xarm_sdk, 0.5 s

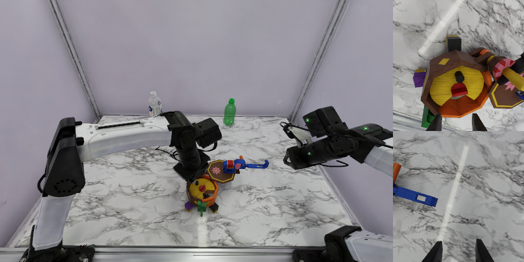R 247 -318 186, 51 14 -85, 27 -96 1, 30. L 215 -4 131, 12 -18 -98, 68 -71 21, 33. Camera -174 1 659, 77 -1 -64, 0 -100 1
right.set_servo_cartesian([247.4, -317.5, 186.1, 179.4, -32.0, 16.1])
right.set_gripper_position(266)
left.set_servo_cartesian([215.0, -4.2, 131.5, 168.0, 2.1, 43.3])
left.set_gripper_position(296)

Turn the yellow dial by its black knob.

right.set_servo_cartesian([247.4, -317.5, 186.0, 179.4, -31.9, 16.1])
right.set_gripper_position(268)
left.set_servo_cartesian([231.4, -3.0, 109.0, 166.2, 0.5, 42.5])
left.set_gripper_position(183)
